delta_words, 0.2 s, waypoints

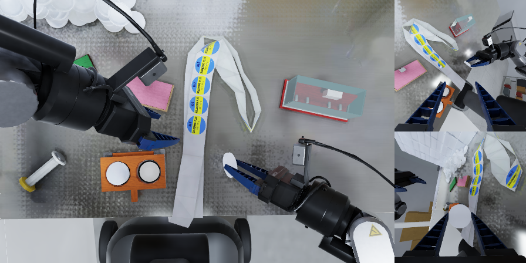R 110 723 -35, -81 39 43, 49 86 15, 53. L -37 604 40, 67 73 -15, 50 -59 -64, 69. Camera 839, 4 100 6, 100 -4 0

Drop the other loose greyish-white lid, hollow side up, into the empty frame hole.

R left 25 up 30 away 19 tipnear 13 cw 6 tipleft 21 close 40 L right 6 up 9 away 5 tipnear 1 ccw 2 tipright 3 open 1
